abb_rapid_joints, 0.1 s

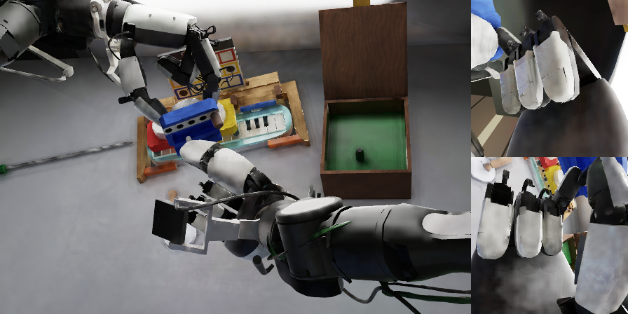R joints -31 -60 35 -69 -31 168, 378 35 210, 84 45 31, -25 -18 95, 10, tips 40 91 66, 42 55 72, 22 76 5, 36 77 -8, 48 76 -26. L joints 12 -92 129 94 -81 -61, 447 62 209, -86 -46 -19, 48 -87 -7, 42, tips 37 -100 66, 37 -31 69, 23 -70 6, 37 -68 -8, 51 -65 -21. Camera 6 -211 719, 56 29 -77, 20 -96 -22
T_ROB_R: MoveAbsJ [-30.8,-60.2,34.9,-68.7,-31.0,167.9], vmax, fine, tool0;
T_ROB_R: g_MoveTo 10.1;
T_ROB_R: Set_thumb [39.6,91.4,66.2];
T_ROB_R: Set_index [42.0,55.1,72.2];
T_ROB_R: Set_middle [22.4,76.3,5.4];
T_ROB_R: Set_ring [35.6,77.0,-7.9];
T_ROB_R: Set_little [47.8,75.8,-25.9];
T_ROB_L: MoveAbsJ [12.0,-92.4,128.9,94.4,-81.2,-60.8], vmax, fine, tool0;
T_ROB_L: g_MoveTo 42.3;
T_ROB_L: Set_thumb [36.5,-100.3,66.4];
T_ROB_L: Set_index [36.7,-31.4,69.0];
T_ROB_L: Set_middle [23.1,-69.9,5.6];
T_ROB_L: Set_ring [37.4,-68.1,-8.4];
T_ROB_L: Set_little [50.8,-65.4,-21.1];

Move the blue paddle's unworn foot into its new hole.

T_ROB_R: MoveAbsJ [-28.1,-62.9,33.6,-63.8,-35.5,166.3], vmax, fine, tool0;
T_ROB_R: g_MoveTo 0.0;
T_ROB_R: Set_thumb [39.7,91.5,66.2];
T_ROB_R: Set_little [47.9,75.8,-25.9];
T_ROB_L: MoveAbsJ [12.0,-91.5,127.1,94.4,-80.3,-60.8], vmax, fine, tool0;
T_ROB_L: g_MoveTo 0.0;
T_ROB_L: Set_thumb [36.5,-100.5,66.4];
T_ROB_L: Set_index [36.7,-31.3,69.0];
